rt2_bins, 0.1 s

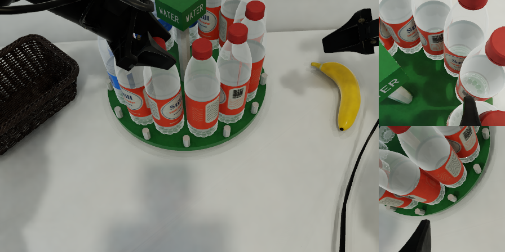R 349 -224 251, 43 52 -73, 43 -83 -34, 100. L 342 58 256, 11 -66 -74, -99 -16 -1, 47. Camera -8 10 587, 54 3 -84, -1 -100 -4

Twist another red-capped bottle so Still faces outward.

0 128 128 128 128 128 128 0 127 129 128 128 128 129 134
